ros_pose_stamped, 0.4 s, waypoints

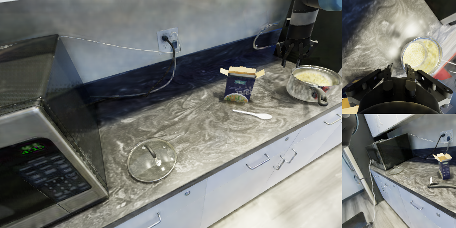R 702 -268 143, -11 -8 -99, -80 -58 13, 38. Camera 341 467 492, 68 -30 -67, -47 -88 -8
pose: {position: {x: 0.7023, y: -0.2677, z: 0.1432}, orientation: {x: 0.889, y: -0.454, z: -0.030, w: 0.059}}
gripper: {position: 0.0381}

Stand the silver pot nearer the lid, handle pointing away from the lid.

pose: {position: {x: 0.6937, y: -0.2929, z: 0.0764}, orientation: {x: 0.878, y: -0.474, z: -0.035, w: 0.055}}
gripper: {position: 0.0380}
